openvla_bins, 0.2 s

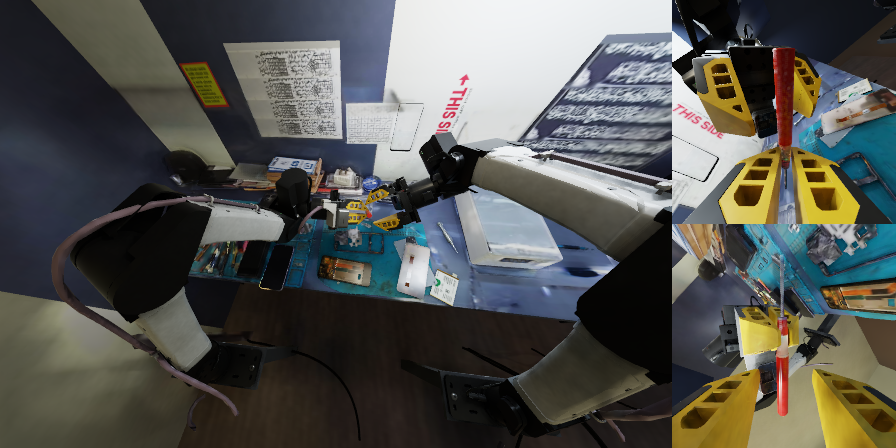R 91 -29 448, -87 34 35, 40 91 12, 46. L 71 -31 483, 100 8 -1, -7 98 17, 7. Camera 554, -5 -53 -85

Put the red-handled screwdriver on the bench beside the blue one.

125 129 129 128 129 128 127 128 128 128 128 128 128 0
